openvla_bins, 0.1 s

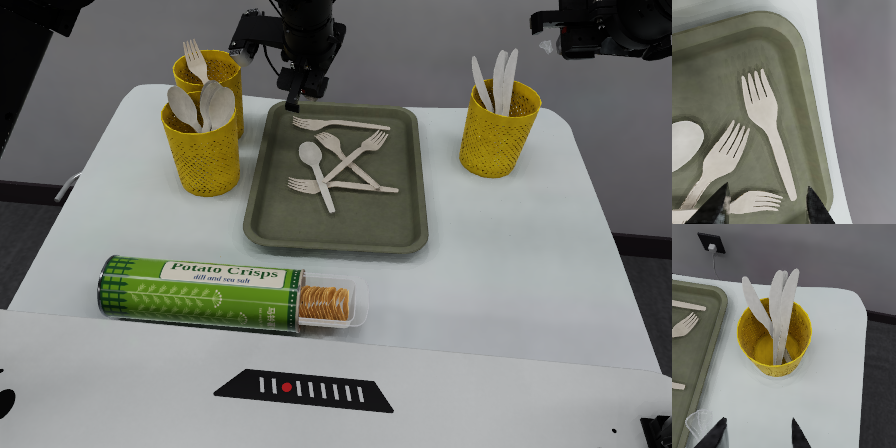R 244 -180 543, -12 -2 99, 99 -7 11, 30. L -27 -192 735, 3 31 95, 28 -91 29, 35. Camera 507, 3 -68 -73

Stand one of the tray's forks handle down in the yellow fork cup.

128 128 128 128 128 128 91 131 127 131 127 125 123 104
